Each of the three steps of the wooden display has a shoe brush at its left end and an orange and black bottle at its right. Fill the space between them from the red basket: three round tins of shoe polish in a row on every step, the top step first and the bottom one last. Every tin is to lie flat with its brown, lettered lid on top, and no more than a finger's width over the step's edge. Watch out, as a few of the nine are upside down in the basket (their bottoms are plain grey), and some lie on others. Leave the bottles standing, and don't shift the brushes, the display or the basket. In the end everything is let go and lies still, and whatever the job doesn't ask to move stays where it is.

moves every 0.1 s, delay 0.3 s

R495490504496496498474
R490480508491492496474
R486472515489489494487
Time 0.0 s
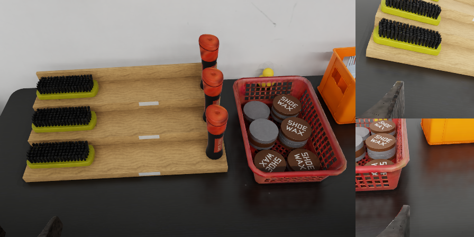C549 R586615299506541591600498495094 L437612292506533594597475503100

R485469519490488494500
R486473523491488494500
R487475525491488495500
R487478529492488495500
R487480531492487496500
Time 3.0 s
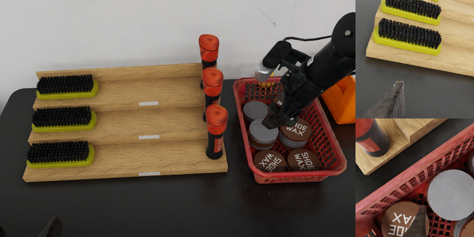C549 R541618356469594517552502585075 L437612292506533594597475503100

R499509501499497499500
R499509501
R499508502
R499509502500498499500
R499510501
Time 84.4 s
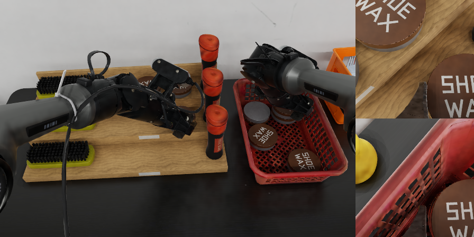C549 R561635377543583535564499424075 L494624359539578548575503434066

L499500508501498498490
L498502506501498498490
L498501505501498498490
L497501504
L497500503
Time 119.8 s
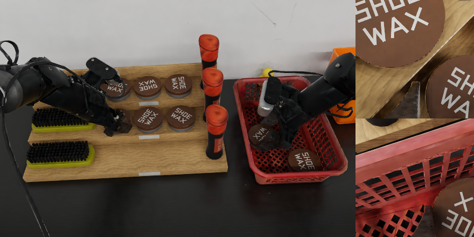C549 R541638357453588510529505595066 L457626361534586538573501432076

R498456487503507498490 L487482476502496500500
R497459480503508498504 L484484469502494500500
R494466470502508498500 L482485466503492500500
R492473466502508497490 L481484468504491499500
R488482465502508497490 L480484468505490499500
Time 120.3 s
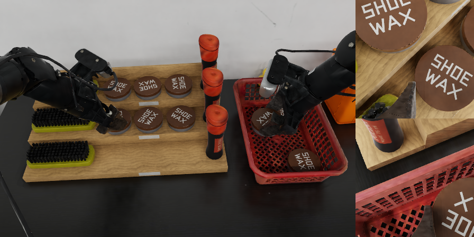C549 R540621354456588519538499592066 L455617353534585540575501433082

R485487467503509497504 L480485468505490498500
R481492469503510498500 L481485467505491498500
R479495471503510499490 L481486467504491498500
R475497475503511499490 L481487467504491498500
R473498478504511499504 L481488466504492498500
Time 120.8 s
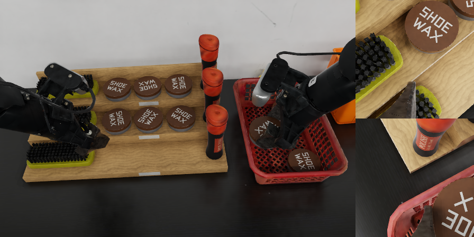C549 R533614337463590523548497588066 L447611337530583548582503443082

R470498481504511500500 L481489466503492498500
R469498484504511500490 L482490464503493498500
R467497487503511501490 L483491463502494498500
R465498490503512502504 L483491463502494497500
R463498493502512502500 L483491463502495497500
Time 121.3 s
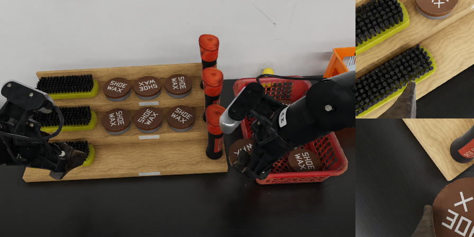C549 R521616326469591529559495581066 L440607323525580555589504454082

R461497496502512503490 L483492463502495497500
R458495498502512504490 L491495475501498498500
R458496498501513504504 L498497487
R462496499501512503500 L502499495
R462496500501512503490 L502499497
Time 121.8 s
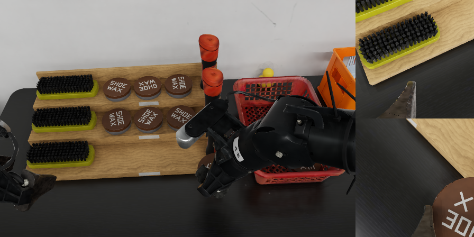C549 R505618322473590534571495570066 L433604310523578559592502461082

R460495501501513504490 L501499498
R462494501501512504504 L501499497
R462494502501510504500 L502499498
R461493503501508503490
R462492503501507503490
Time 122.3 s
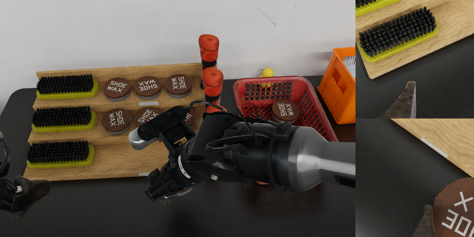C549 R488619320475590537582499558066 L433603309524577559592502461082

R463492503501505502504
R466492504502503501500
R470492504502501500490
R475492503
R486492503502501500504
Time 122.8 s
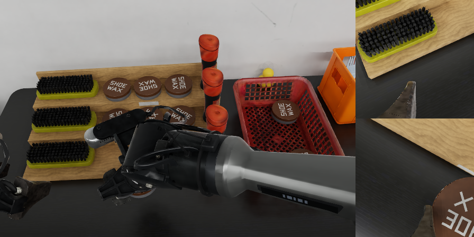C549 R473619320475589538585501553066 L433603309524577559592502461082

R489493502
R489493502501501500490
R488492502
R489492502501500501504
R491492501
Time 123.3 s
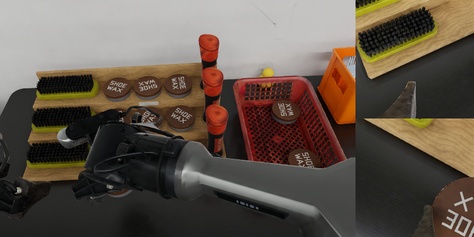C549 R465619321476589538586500552066 L433603309524577559592502461082

R491492501502500501490
R491491501
R492491502502500500504
R496491502
R499492502502500500490
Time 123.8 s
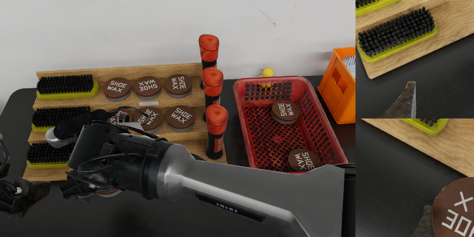C549 R461619321476589538585501552066 L433603309524577559592502461082

R500492502
R500492502501500501504
R500492502
R500492502502500501490
R500492502
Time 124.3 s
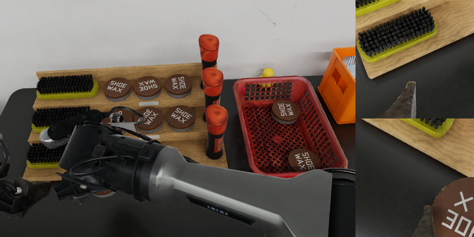C549 R460619321477589538585500552066 L433603309524577559592502461082

R500493502501500501504
R500493501
R500494501501500501490
R501496501
R501498501501500500504
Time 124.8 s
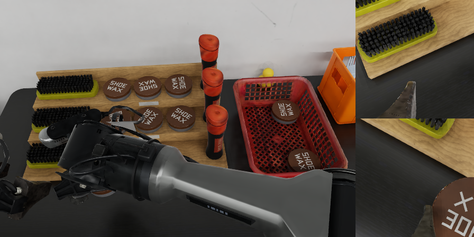C549 R460618321476589539585500552066 L433603309524577559592502461082

hold
R500502500500500500490
R500502499
R500502499499500500504
hold
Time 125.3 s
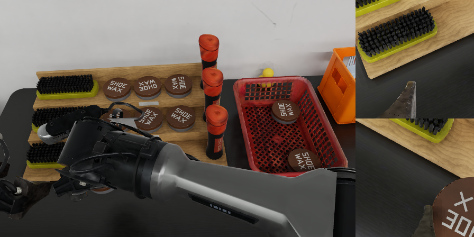C549 R460617321476589540585500552066 L433603309524577559592502461082

R500501500500500500490
hold
R499507509500500500504
R498512519
R497518527500500500490
